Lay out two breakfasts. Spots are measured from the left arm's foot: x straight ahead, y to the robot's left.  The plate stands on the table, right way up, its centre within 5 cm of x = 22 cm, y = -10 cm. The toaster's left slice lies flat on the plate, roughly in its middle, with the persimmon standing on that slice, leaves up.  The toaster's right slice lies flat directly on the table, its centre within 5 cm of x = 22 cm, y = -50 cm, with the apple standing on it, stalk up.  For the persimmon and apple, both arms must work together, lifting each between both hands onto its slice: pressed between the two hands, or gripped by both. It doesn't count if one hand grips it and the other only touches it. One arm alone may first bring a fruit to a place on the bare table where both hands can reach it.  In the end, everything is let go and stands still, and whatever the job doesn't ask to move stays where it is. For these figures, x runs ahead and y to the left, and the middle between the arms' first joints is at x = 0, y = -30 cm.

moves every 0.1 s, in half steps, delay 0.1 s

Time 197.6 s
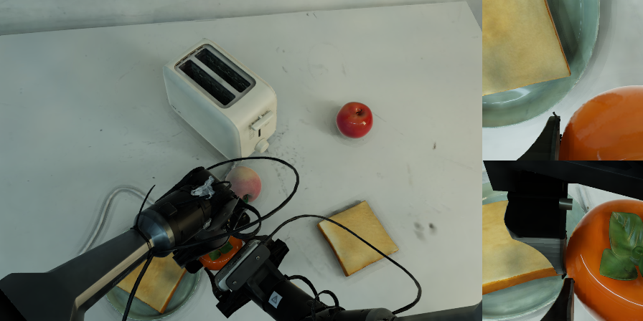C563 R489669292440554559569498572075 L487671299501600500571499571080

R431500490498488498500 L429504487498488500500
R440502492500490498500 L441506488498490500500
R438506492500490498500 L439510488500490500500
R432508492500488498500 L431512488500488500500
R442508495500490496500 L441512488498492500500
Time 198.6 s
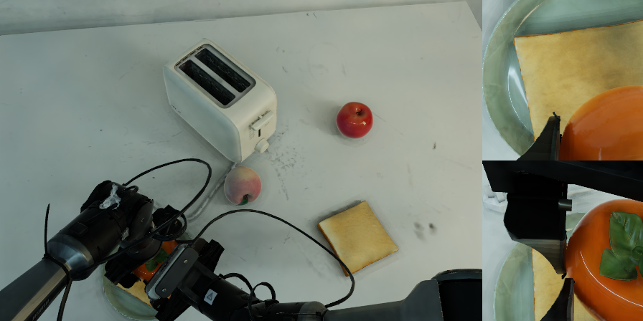C563 R463670288432555548557499582075 L460672294500600499559500581080

R472526501 L472528497500496498500
R482526502 L482528498
R490526503 L490528499
R496520504 L496522500
R500516504 L500516500
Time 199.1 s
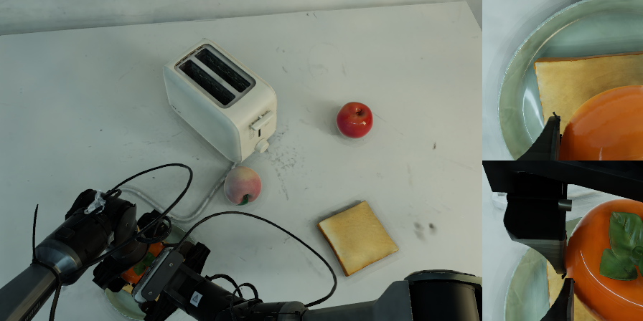C563 R458673287430555546555499584075 L455676293501600500557500582080

R502512504 L502514500
R501510506 L502512500
R501510506502500498525 L502512502498500500521
R501510506502500498525 L502512502498500500521
R502508502504498496515 L502512500498500500512
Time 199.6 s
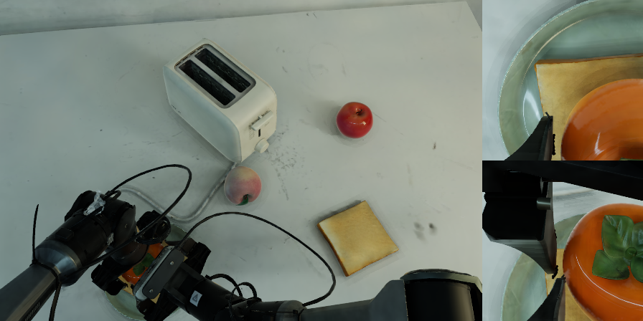C563 R459675289431556547557502582091 L455676293501600500557500582093

R497498494508494497500 L502512500
R495494491510492497500 L502512500
R495494491510492497500 L502512500
R495494491510492497500 L502512500
R501490486510492497500 L498502502
R510484481510492497500 L494492501
